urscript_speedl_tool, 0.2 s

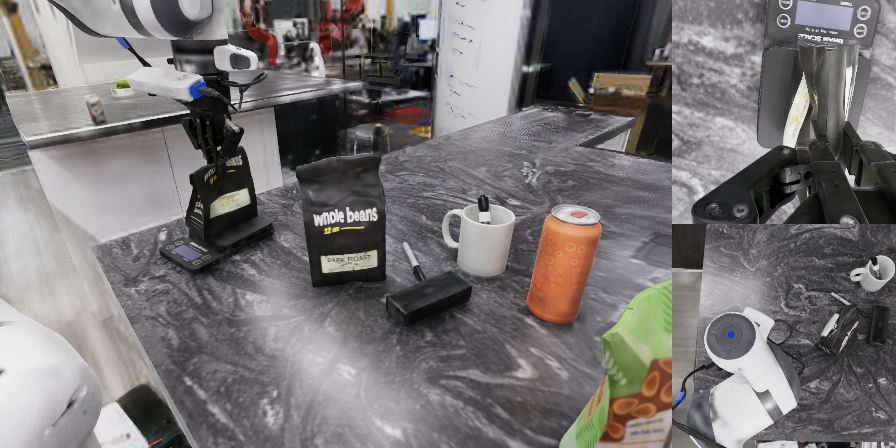R -228 237 696, -7 100 3, -84 -7 54, 15. Camera 394, -2 46 89, 100 4 0

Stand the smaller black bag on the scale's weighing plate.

speedl(in_tool([-0.011, 0.008, 0.026, 0.00, -0.02, 0.01]), a=5)
rq_move(254)
